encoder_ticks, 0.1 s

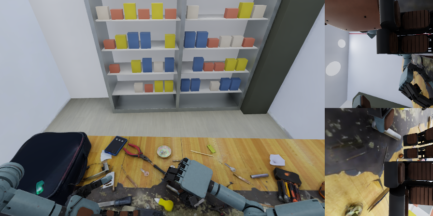R joints 139 -70 -28 78 75 56 147, 367 -52 25, 20 20 -96, -75 -60 -28, 42, tips -75 -75 107, -80 -125 116, -58 -138 114, -14 -81 61, 5 -92 52. L joints -122 -37 -38 123 -84 -61 33, 249 131 190, 22 -76 61, -40 -64 -65, 147, tips -82 47 121, -117 209 88, -92 223 82, -12 82 61, 8 92 53. Torso joints 138. Base. Camera 56 2 666, 79 0 -61, -1 -100 0
3633,1253,1733,2936,2901,2683,3721,42,-75,-75,107,-80,-125,116,-58,-138,114,-14,-81,61,5,-92,52,659,1623,1621,3447,1088,1354,2428,147,-82,47,121,-117,209,88,-92,223,82,-12,82,61,8,92,53,138,0,0,2048

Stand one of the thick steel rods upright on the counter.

3645,1290,1711,2955,2862,2700,3751,44,-75,-74,108,-81,-125,116,-58,-138,114,-14,-81,61,5,-92,52,659,1623,1621,3447,1088,1354,2428,147,-82,47,121,-117,209,88,-92,222,82,-12,82,61,8,92,53,138,0,0,2048
